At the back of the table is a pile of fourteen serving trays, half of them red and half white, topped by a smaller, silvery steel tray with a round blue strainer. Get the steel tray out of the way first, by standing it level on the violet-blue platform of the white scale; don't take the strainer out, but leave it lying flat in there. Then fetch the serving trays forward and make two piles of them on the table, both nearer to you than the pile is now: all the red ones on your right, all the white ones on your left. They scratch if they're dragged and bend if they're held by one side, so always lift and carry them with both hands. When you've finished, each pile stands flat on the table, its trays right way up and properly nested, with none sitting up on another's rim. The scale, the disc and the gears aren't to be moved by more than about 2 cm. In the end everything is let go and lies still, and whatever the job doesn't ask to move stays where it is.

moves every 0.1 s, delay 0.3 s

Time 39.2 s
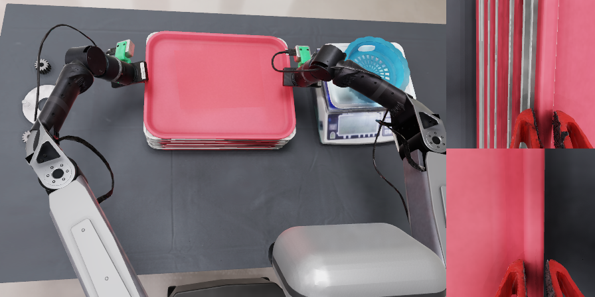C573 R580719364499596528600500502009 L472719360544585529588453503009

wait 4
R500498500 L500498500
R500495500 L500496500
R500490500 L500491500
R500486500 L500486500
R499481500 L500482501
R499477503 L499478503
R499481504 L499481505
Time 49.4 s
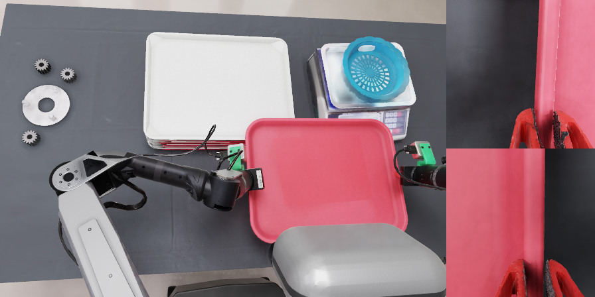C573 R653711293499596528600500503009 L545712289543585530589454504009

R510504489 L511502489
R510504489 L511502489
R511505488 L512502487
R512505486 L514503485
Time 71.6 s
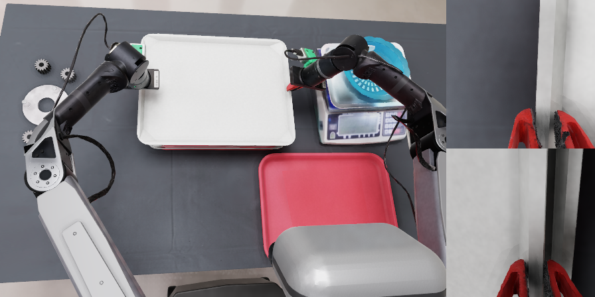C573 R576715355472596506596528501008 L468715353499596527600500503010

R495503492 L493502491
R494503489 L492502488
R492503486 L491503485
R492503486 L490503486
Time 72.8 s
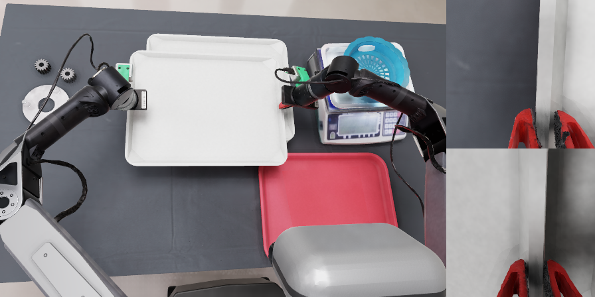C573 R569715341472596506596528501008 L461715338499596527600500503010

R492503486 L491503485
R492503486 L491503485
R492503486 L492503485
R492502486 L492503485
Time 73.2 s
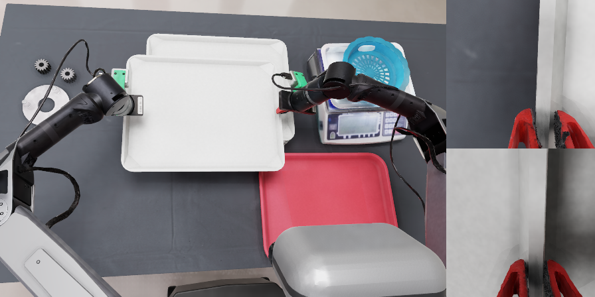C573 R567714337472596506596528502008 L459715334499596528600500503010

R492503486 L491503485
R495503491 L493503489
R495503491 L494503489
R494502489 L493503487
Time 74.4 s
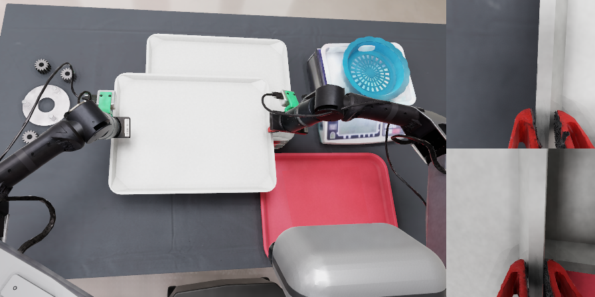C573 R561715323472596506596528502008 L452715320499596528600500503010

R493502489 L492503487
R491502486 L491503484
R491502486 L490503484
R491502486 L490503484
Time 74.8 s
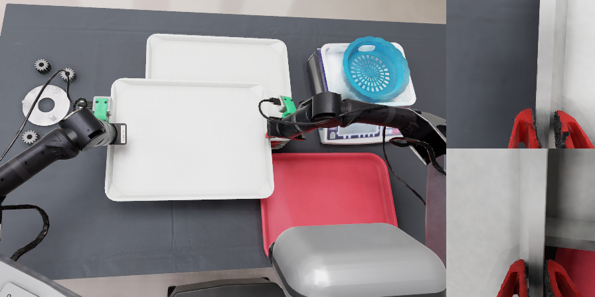C573 R559715319472596506596528502008 L450715316499596527600500503010

R492502487 L490503485
R491502486 L490503484
R491502486 L490503484
R494503491 L492503489
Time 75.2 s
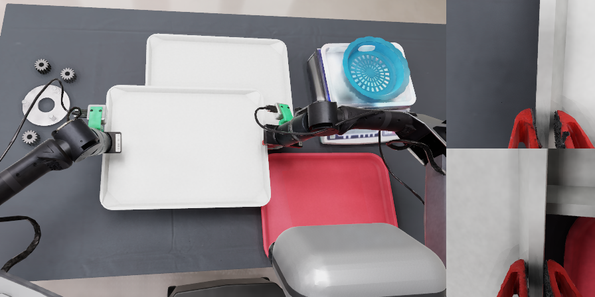C573 R556715313472596506596528502008 L448715310499596527600500503010

R494503491 L493503489
R493502489 L492503487
R491502486 L490503484
R491502486 L490503484
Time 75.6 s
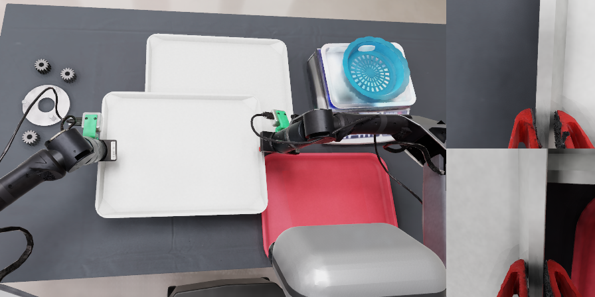C573 R554715309472596506596528502008 L446715305499596527600500503010

R491502486 L490502484
R491502485 L491503484
R491502485 L490503484
R492502486 L491503484
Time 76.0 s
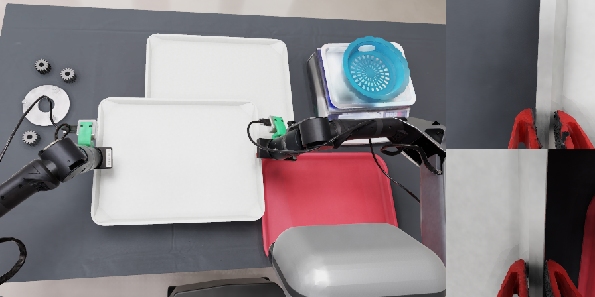C573 R552715304472596506596528502008 L443715300499596527600500504010

R494502491 L493502489
R494502491 L493502489
R493502488 L492502487
R491502485 L490503484
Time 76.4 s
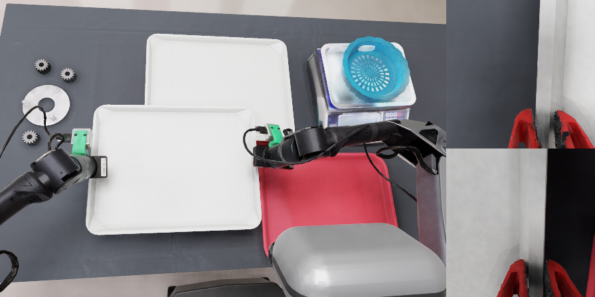C573 R549715298472596506596528502008 L441715295499596527600500504010

R491502485 L490503484
R491502486 L490502484
R491502485 L490502484
R491502485 L490502484
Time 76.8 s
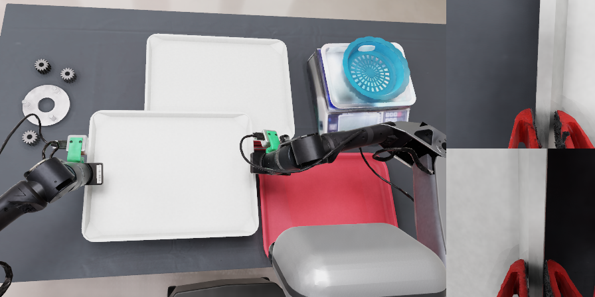C573 R547715294472596506596528502008 L438715290499596527600500504010

R491502485 L490503484
R493502489 L492502488
R493502489 L492503487
R493503487 L492503486
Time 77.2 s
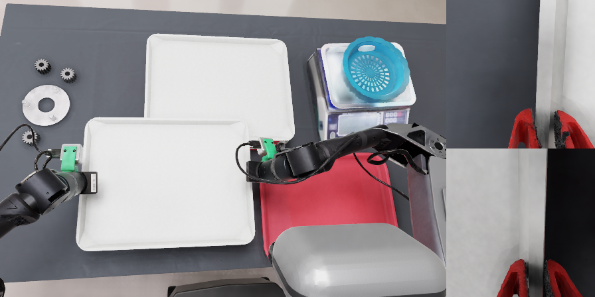C573 R545715289472596506596528502008 L436715285499596527600500503010

R492503485 L491503483
R491503485 L490503483
R491503485 L490503484
R491502485 L490502484
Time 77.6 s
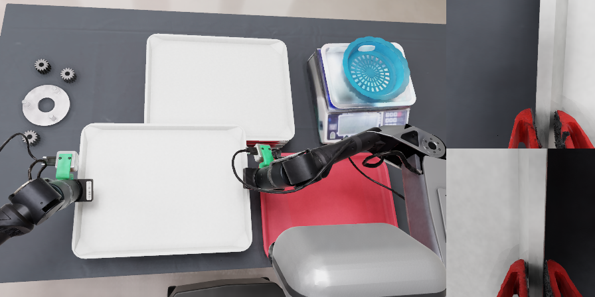C573 R542715285472596506596528502008 L434716281499596527600500504010

R492506486 L491506485
R493510488 L492510486
R493512487 L493512486
R494511487 L493511487
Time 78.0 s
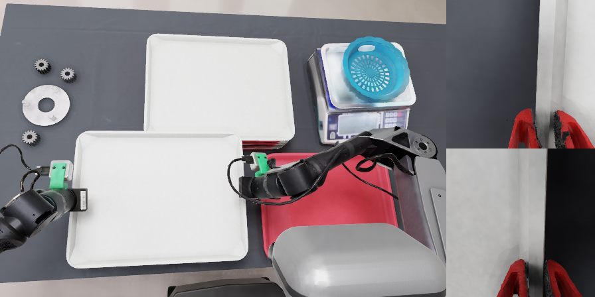C573 R540716279472596507596528502008 L431716276499596528600500504010

R495512490 L494512489
R496515492 L495514491
R497513493 L496513493
R497514494 L496514494
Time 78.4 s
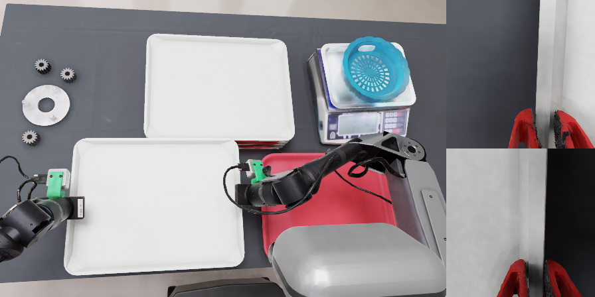C573 R538719276472596506596528502008 L429720272499596528600500504010

R498515496 L497516496
R497518497 L498518496
R498519496 L498519495
R498518496 L498518496
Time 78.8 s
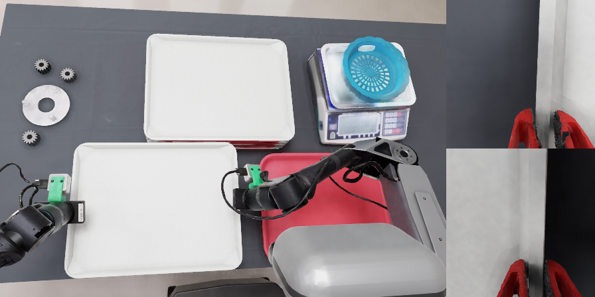C573 R537724274472596507596528502008 L429724270499596528600500504010

R499518496 L498518496
R498518497 L498518496
R498518496 L498518496
R499514496 L499514496
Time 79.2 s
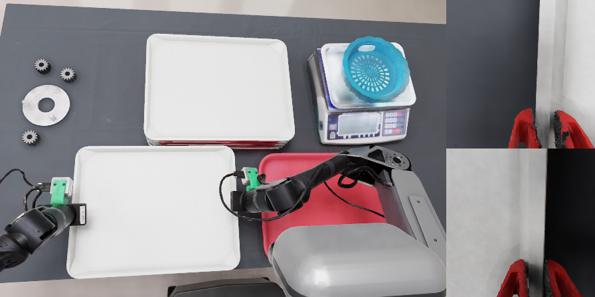C573 R537730273472596506596528502008 L429730269499596528600500504010

R499514497 L499514497
R499514498 L499514497
R499514498 L499515497
R499513497 L499514497
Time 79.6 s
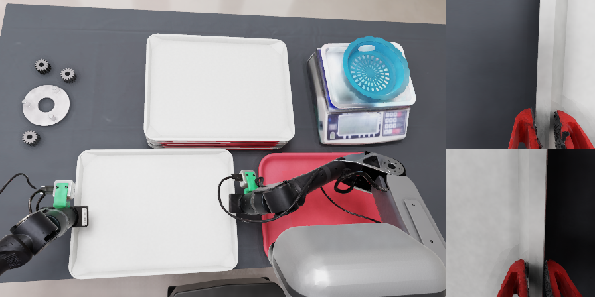C573 R537735272472596506596528502008 L428735269499596527600500504010

R499512498 L500513498
R499511498 L500511498
R499511498 L499510497
R499510498 L499510497
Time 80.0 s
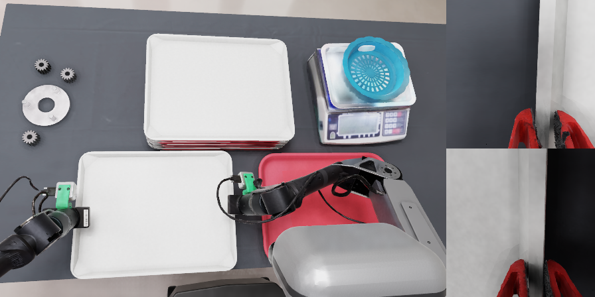C573 R536739272472596506596527502008 L428739268499596527600500504010

R498509498 L500509498
R498508498 L500508498
R499507498 L500508498
R499507499 L500507498
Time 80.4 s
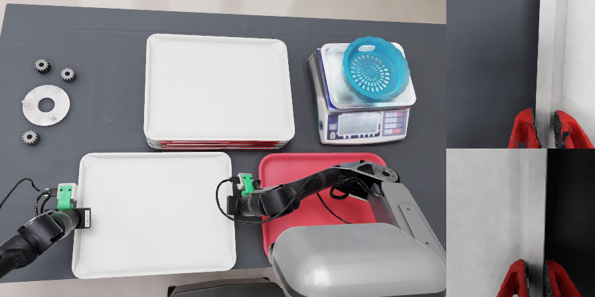C573 R536742272472596506596527502008 L428742268499596527600500504010

R499506499 L500507498
R498506499 L499506499
R498505498 L500506498
R498505498 L500505498
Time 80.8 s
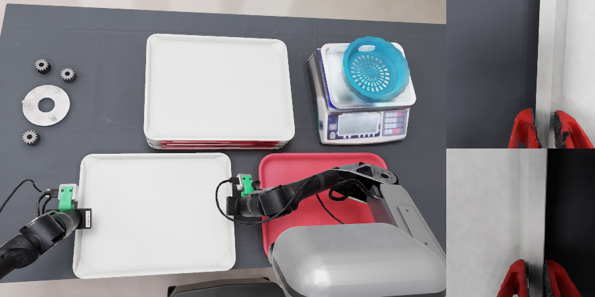C573 R536744272473596506596527503008 L428744268499596527600500504010

R499505499 L499505498
R499505499 L499505498
R499505499 L500505498
R498504499 L500505498
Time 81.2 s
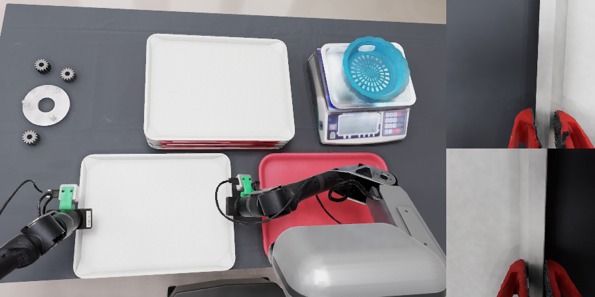C573 R536745272473596506596527502008 L428745268499596527600500504010

R498504499 L500505499
R498504499 L499504499
R499504499 L499504498
R499504499 L500505498
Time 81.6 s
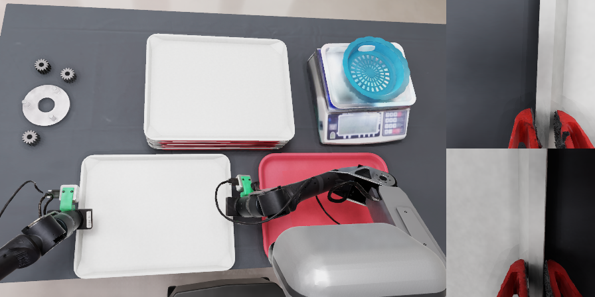C573 R536746272473596506596527502008 L428747268499596527600500504010

R499504499 L500505498
R498505499 L499505498
R498504499 L499504498
R498503499500499501518 L499503499500500501516
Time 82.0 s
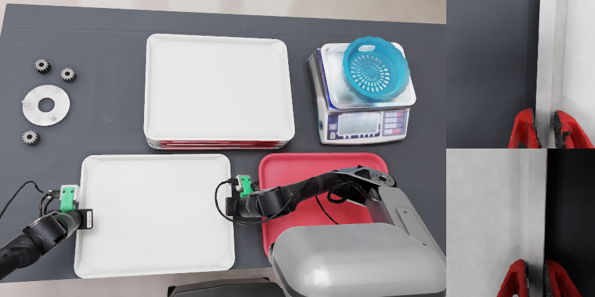C573 R536747272473596506596527502008 L428747268499596527600500504010

R499502499500499501518 L499503498500500501516
R498502499500500501514 L500503498500500500513
R499502499 L500502498
R499502499 L500502498
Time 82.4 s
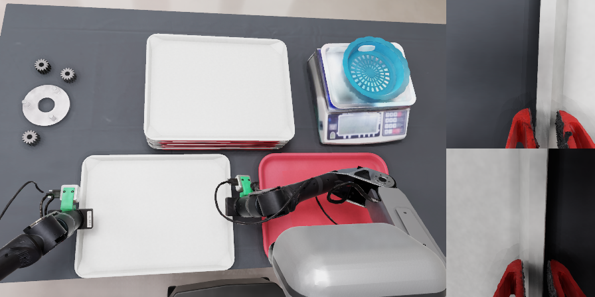C573 R536747272473596506596527503023 L428748268498596528600501503023

R499502498
hold
hold
hold
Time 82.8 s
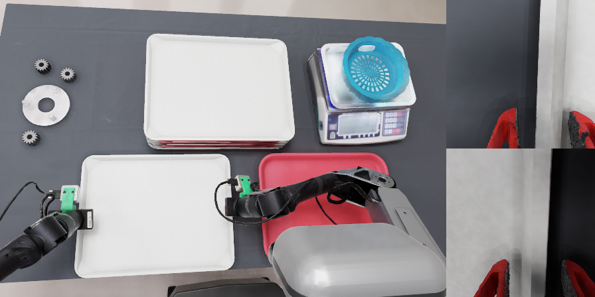C573 R536747272472596506596528503024 L428748268499596528600500503024

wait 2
R500494501 L501494501
R501488501 L501488501
R501484502 L501484502
R503484507 L501486506
R505486511 L503489509
R506490510 L504492509
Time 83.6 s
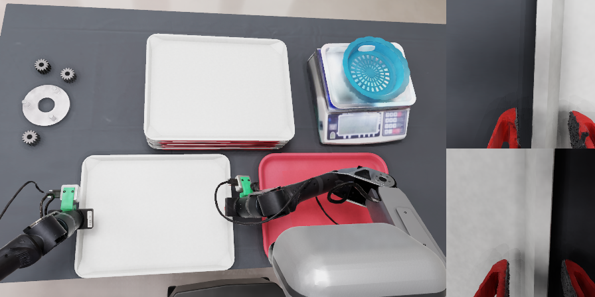C573 R536746271471596506596528503024 L428746268499596528600500504024

R506491510 L507494510
R506491510 L509495512
R507491513 L510494514
R507491514 L509494514
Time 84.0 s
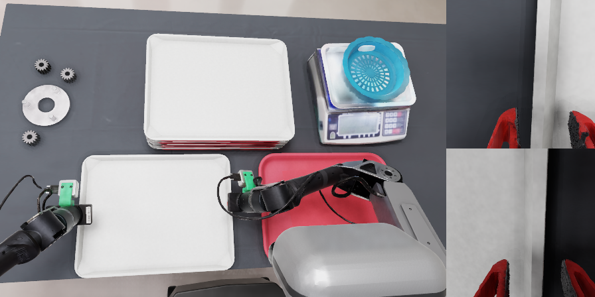C573 R537742275472596506596528503024 L428743271498596528600501505024

R508491514 L508494514
R508491515 L508495514
R508491516 L508495515
R508491516 L508495514
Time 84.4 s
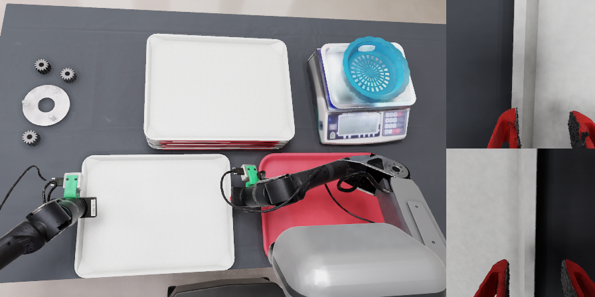C573 R539739279471596506596528503024 L432741276499596528600500504024

R506494511 L506496510
R506494510 L505496509
R506493510 L505495511
R507491514 L507494514
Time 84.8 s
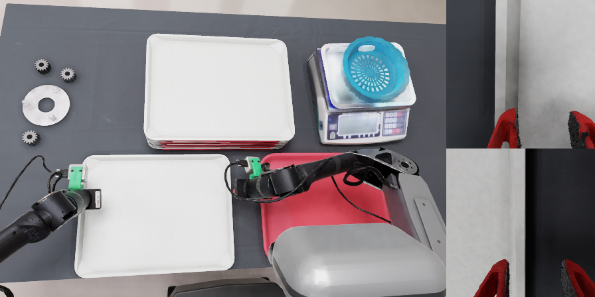C573 R541736283472596506596528503024 L434739280499596528600500504024

R508491515 L509494515
R508491515 L508495514
R508491515 L508495514
R508490515 L508495514
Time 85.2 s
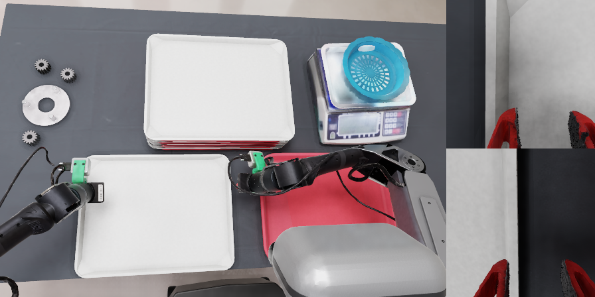C573 R543734287472596506596528503024 L436738285499596528600500503024

R508490515 L508494514
R506493510 L506496509
R505494510 L505496509
R506493511 L506495510
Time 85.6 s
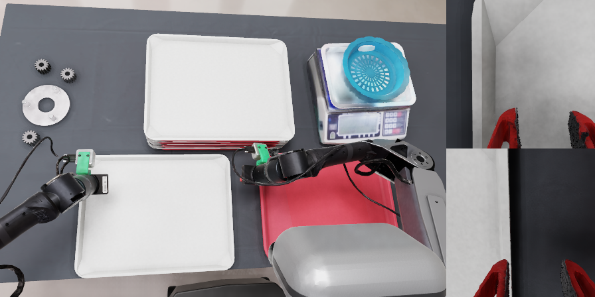C573 R545731292472596506596528503024 L438736290499596528600500503024

R507491514 L507494514
R508490515 L508494515
R507490514 L508494514
R507491514 L508494514
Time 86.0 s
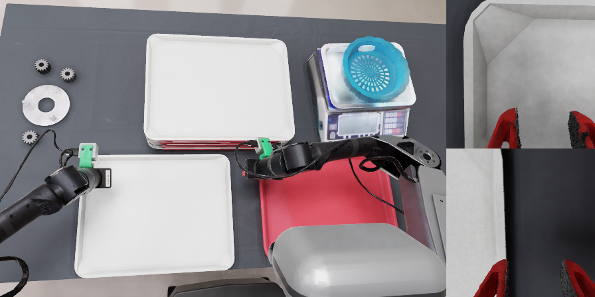C573 R547729295472596506596528503024 L440735294499596528600500504024

R507491514 L508494514
R508491514 L508494514
R506493510 L506496509
R505493509 L506496509
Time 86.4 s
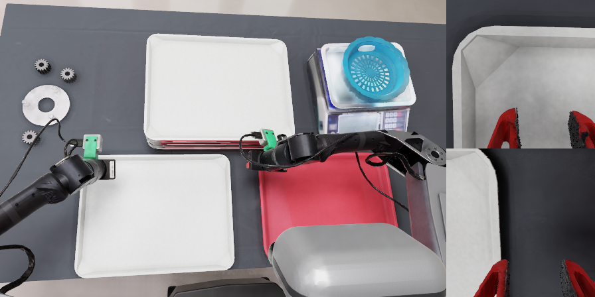C573 R550726301472596506596528503024 L443733300499596528600500504024

R505492510 L506496510
R507491513 L507494513
R508490514 L508494514
R507491514 L508494514
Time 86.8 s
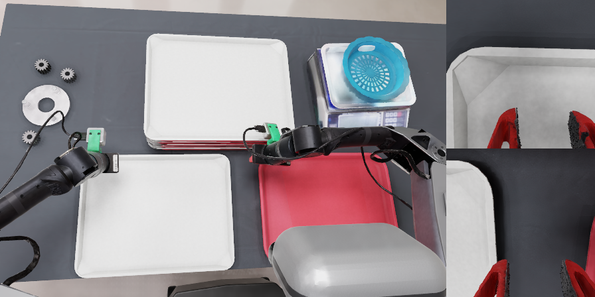C573 R551725304472596506596528503024 L444732303499596528600500503024

R507491514 L508494513
R507491514 L508494513
R507490514 L508494513
R505493509 L506495509
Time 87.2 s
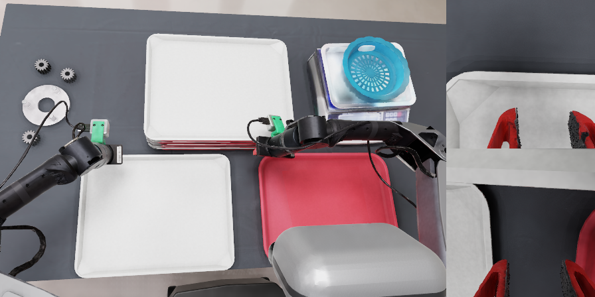C573 R554722310472596506596528503024 L447730309499596528600500504024

R505494510 L506495509
R506496511 L506495511
R507495514 L507494514
R508495514 L509494514
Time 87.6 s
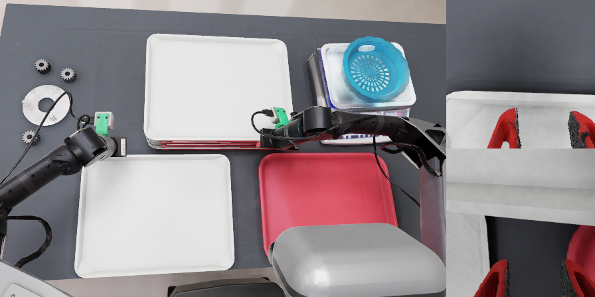C573 R556720313472596506596528503024 L449729312499596528600500504024

R505496509 L506496509
R505497510 L506496508
R506498511 L506495510
R507498514 L508494513
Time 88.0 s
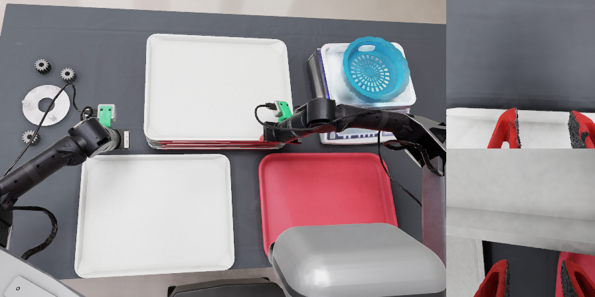C573 R558719318472596506596528503024 L451728317499596528600500504024

R507498514 L509493514
R507498514 L508494513
R507497514 L508494513
R507497514 L508494513
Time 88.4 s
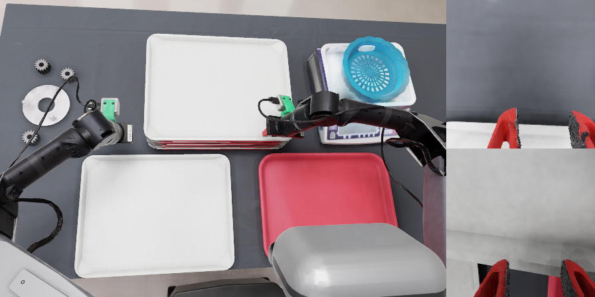C573 R560719323472596506596528503024 L453726321499596528600500504024

R507497514 L508494513
R504498509 L506495509
R504498509 L506495509
R504498511 L506495510
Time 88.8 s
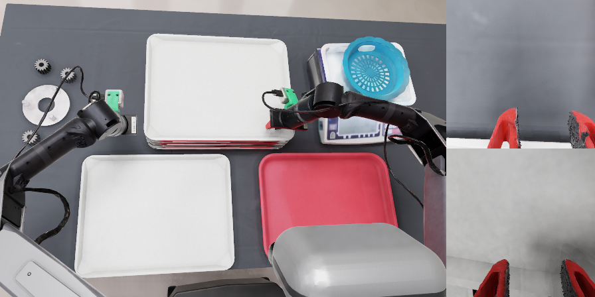C573 R563719329472596506596528503024 L455725327499596528600500504024

R506498514 L508494513
R505497514 L509494513
R505497513 L509494513
R504497513500501500500 L508493513
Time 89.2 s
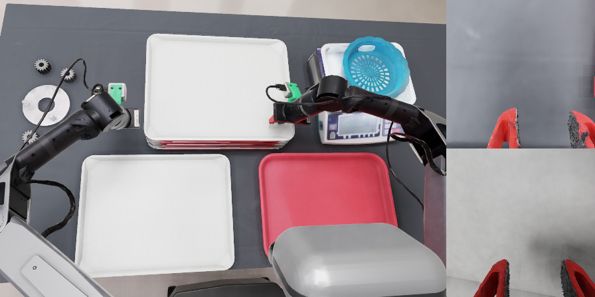C573 R566719333472596506596528503024 L457723331499596528600500504024

R504497513 L508493513
R504498513 L508493513
R501498508 L506496508
R501497508 L507497508499502500500
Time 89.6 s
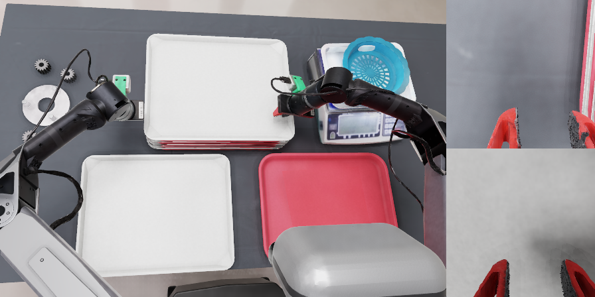C573 R569719339473596507596527501024 L460721336499596528600500504024

R501497510 L507498510
R504497514 L508497514
R504497513 L510497514
R503497513 L510497513
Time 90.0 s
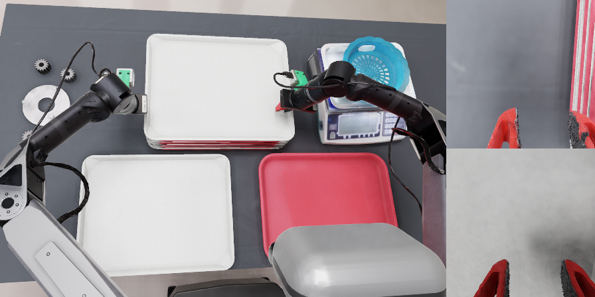C573 R571719342473596507596527501024 L461721340499596528600500503024

R502497513 L510497513
R502497513 L509497514
R502497513 L509496514
R500498508 L508497509
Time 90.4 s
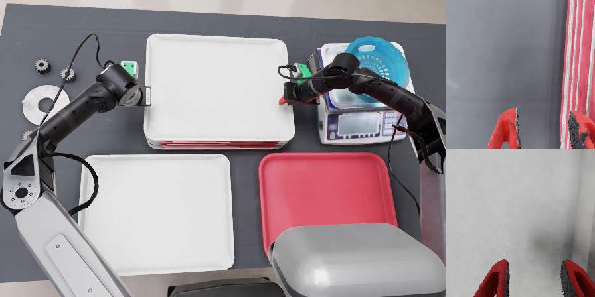C573 R574719348473596507596527501024 L464721346499596527600500503024

R500498508 L508497509
R502498510 L508498511
R503498512 L508498513
R502498511 L510497512
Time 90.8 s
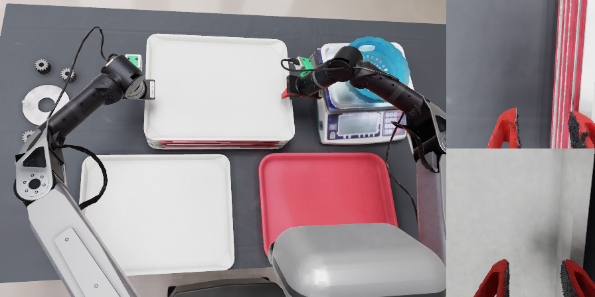C573 R576719353472596507596527501024 L466720350499596527600501503024

R501498509 L509497511
R500498508 L508497510
R500498507 L508498509
R500498506 L508498508
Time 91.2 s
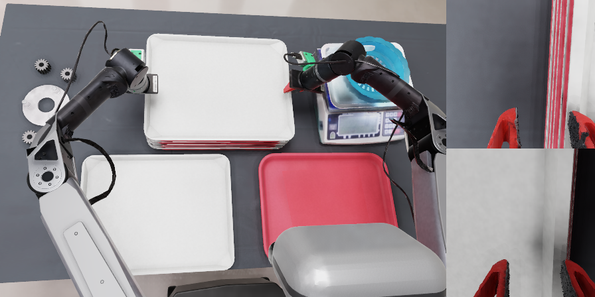C573 R578719358472596507596528501024 L468720354498596527600501503024

R499498505 L507498508
R499497504 L506497507
R498499503 L505498505
R497501502 L504500504
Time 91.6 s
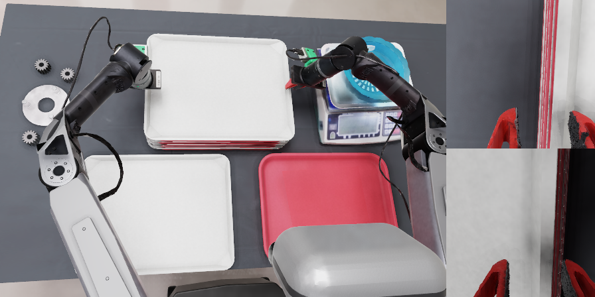C573 R579719361472596507596528501024 L469720357498596527600501503024

R497502501 L503501503
R497502500 L503502503
R498503500 L503502502
R497502499 L503501501
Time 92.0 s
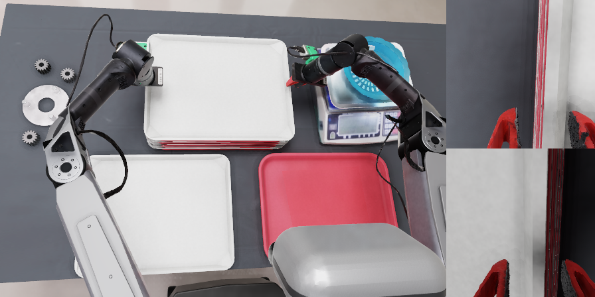C573 R580720363472596508596528501024 L470720359498596527600501503024

R496502498 L503502500
R496503498 L502503500
R496503498 L501503499
R497503498 L501503499
